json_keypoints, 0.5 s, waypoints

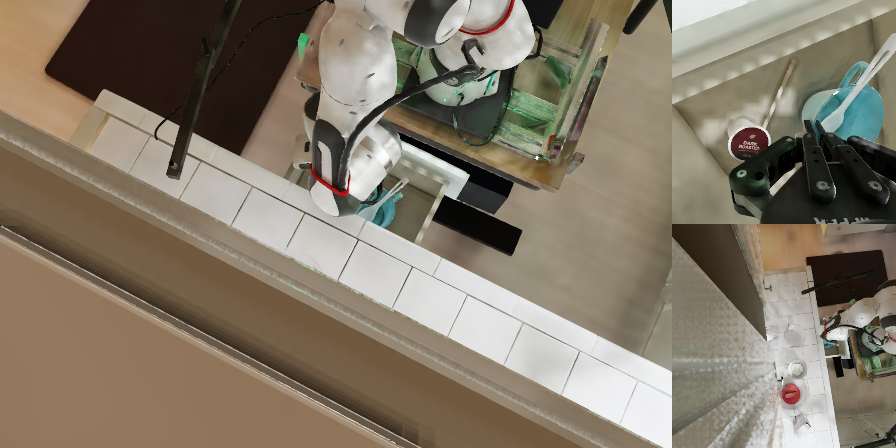R 290 -92 -138, 12 24 -96, 42 87 27, 7. Camera 707 41 1516, -20 -9 -98, -39 92 0
{"arm": {"points": [276.3, -120.9, -22.6, 284.7, -103.1, -141.7, 295.7, -80.0, -134.6]}}

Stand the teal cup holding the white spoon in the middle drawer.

{"arm": {"points": [267.4, -119.9, -23.5, 274.5, -104.4, -142.7, 282.5, -86.6, -138.2]}}
